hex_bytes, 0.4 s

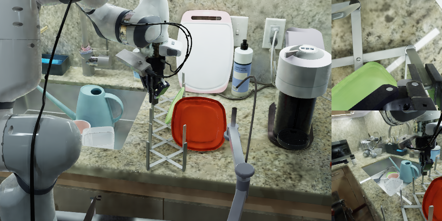R -41 722 1213, -2 100 -1, -62 0 78, 13. Camera 965, 0 53 85, 100 0 0

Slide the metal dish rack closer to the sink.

8218188407F18087F5FFD
